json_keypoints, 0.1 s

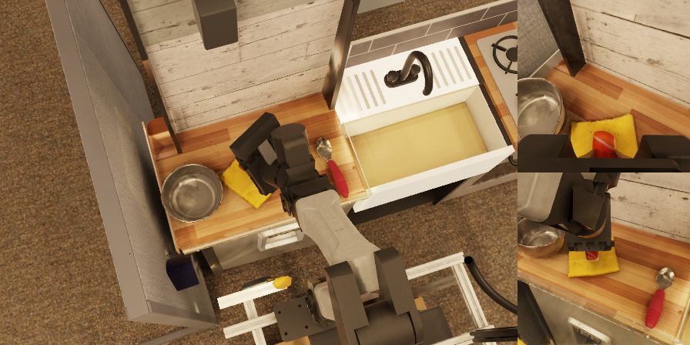R 292 54 39, 64 39 -66, 49 -87 -4, 21. Camera -32 150 1088, 29 -9 -95, -30 -95 0
{"arm": {"points": [215.6, 6.9, 118.7, 282.4, 71.2, 39.9, 302.3, 35.8, 38.3]}}

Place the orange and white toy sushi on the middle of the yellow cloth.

{"arm": {"points": [215.8, 6.7, 119.5, 285.7, 66.2, 40.8, 300.5, 40.0, 39.8]}}
